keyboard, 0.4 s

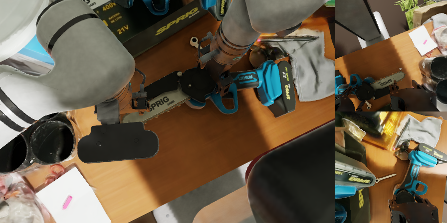R 86 669 201, -9 100 -3, 52 2 -85, 64. L -79 610 116, 0 100 0, -100 0 -8, 54. Camera 763, 0 98 19, 100 0 0

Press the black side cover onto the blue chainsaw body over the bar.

R> d41 r41 w7 i1 l2
